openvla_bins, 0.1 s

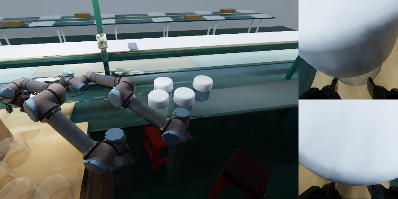R -750 33 1368, -48 76 44, -36 -63 69, 61. L -910 68 1308, 35 46 82, 34 75 -57, 60. Camera 969, 0 -79 -61

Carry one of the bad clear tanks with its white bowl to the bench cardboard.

128 129 128 128 128 128 173 128 129 128 128 128 128 176
